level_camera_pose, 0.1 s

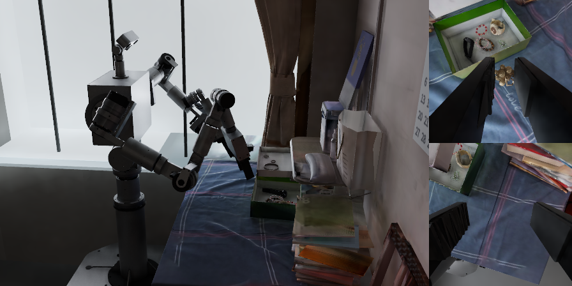R 111 644 1479, 34 94 8, 23 0 -97, 71. L 84 708 1817, 48 78 -40, -63 -1 -78, 21. Camera 921, 0 34 94, 100 0 0
R528661620534594508523500403071 L521677704548578460437499422021

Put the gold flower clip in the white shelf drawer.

R528660619534594508523500403070 L533667700550576458436500423000
